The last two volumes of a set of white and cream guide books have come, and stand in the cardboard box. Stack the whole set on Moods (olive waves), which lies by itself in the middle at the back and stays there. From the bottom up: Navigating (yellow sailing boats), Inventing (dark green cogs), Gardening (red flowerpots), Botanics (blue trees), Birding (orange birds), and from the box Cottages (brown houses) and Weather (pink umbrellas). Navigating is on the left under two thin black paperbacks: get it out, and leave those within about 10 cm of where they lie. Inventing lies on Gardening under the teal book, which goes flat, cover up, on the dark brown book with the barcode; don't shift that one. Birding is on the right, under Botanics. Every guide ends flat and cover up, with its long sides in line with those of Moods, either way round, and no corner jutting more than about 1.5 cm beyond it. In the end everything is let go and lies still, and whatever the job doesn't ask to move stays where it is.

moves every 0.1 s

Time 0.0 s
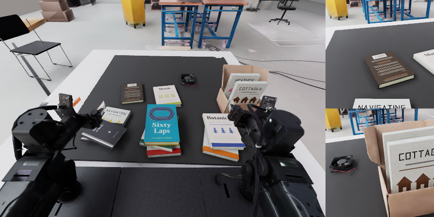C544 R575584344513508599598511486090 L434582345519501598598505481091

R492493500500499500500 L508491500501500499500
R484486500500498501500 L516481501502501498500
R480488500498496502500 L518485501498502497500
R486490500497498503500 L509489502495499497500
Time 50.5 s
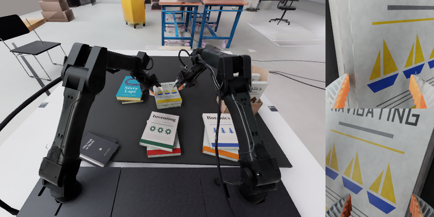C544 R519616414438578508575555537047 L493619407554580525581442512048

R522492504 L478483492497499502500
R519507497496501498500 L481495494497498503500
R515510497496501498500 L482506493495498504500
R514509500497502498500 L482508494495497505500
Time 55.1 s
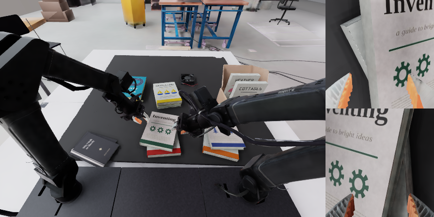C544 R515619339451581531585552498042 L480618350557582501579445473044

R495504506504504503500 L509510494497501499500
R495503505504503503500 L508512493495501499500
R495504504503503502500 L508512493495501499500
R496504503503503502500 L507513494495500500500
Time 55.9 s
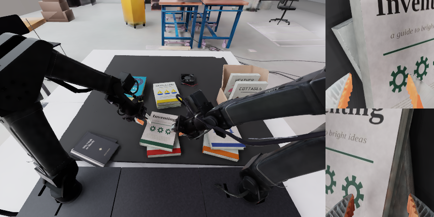C544 R513622339452582532585552496042 L482619349558582501578445472044

R499497503503502502500 L503510494494500500500
R499498502503502502500 L503510494494500500500
R500497502503502502500 L503508494495500500500
R499497502502501502500 L503504496
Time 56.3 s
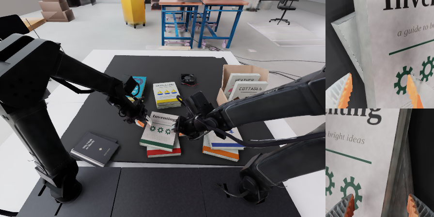C544 R513623339452581533585553495042 L482622348557582498579444474044

R499496502 L502500498
R498495503
R499497501
hold
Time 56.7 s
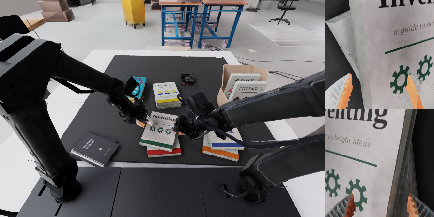C544 R513622340451580535584554496042 L483622348558582497578444474044

hold
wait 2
R492498505501500500500 L508499502501500500500
R483495510502499501500 L516498504502501499500
R479490512504498504500 L519496503502502497500
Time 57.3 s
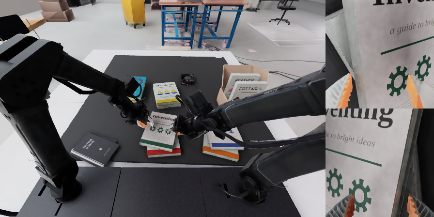C544 R511622340451580535584554497042 L484622347558582496578443474044

R478485514505498506500 L518493503502502495500
R475475515508497511500 L520485504503503491500
R467463518511495515500 L526479504504505488500
R469460520511496514500 L524475508506505488500
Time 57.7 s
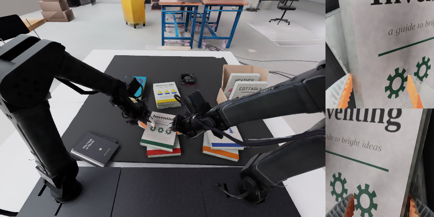C544 R510622341451580535584554496042 L485623347558582496579443475044

R470458522512496514500 L523473511507504489500
R470452523512496514500 L523467513507504489500
R470446523512496515500 L522463513507504489500
R470440523512495515500 L522456513507504489500
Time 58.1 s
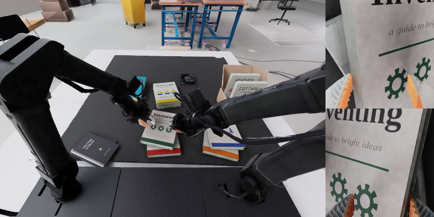C544 R511620342452580537585553496042 L486621349557582497579444475044

R470436522512494516500 L521451512507505489500
R470432522511493516500 L520445511507505489500
R471430521511492516500 L520441510507505488500
R470440517510491515500 L519449505506505489500
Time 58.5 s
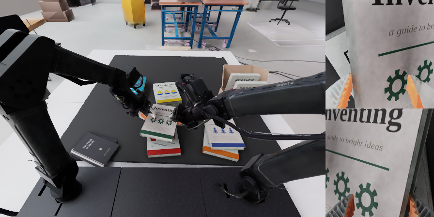C544 R511611346452578540584554495042 L486613353558582500579444474044

R470451512509491515500 L519460501505506489500
R470460508508490514500 L519469497504506489500
R470462508508491514500 L519471497504506489500
R470462509509491514500 L520471499505506489500
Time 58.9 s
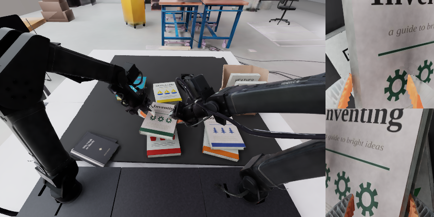C544 R511609346451578539584555496042 L485611353557582499579444475044

R471462510509491514500 L520471499505506489500
R471463510509492514500 L520472499505506489500
R472464509509492514500 L520473499505506489500
R472465509509492514500 L520473499505506489500
R472465509509492514500 L520473499505506489500
R472465509509492514500 L521473499505506489500
R472465509509492514500 L521474499505506489500
R473468510507491513500 L518480499501506490500
